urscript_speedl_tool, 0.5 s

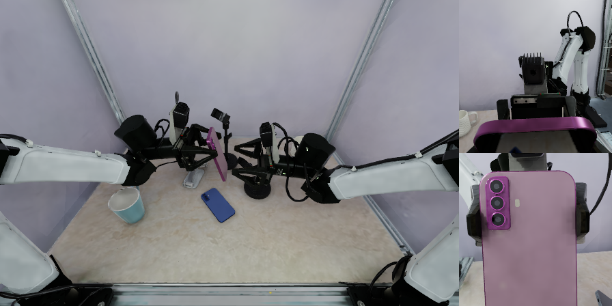R 21 308 345, -99 -11 9, 9 0 100, 91. L -39 261 351, 98 -15 -9, -9 -1 -100, 71. Camera 575, 0 64 77, 100 0 0

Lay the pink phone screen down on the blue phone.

speedl(in_tool([0.004, 0.001, 0.058, 0.00, -0.07, 0.00]), a=5) # right
rq_move(0) # right
speedl(in_tool([-0.005, -0.002, 0.001, 0.01, -0.01, -0.02]), a=5) # left
rq_move(171) # left
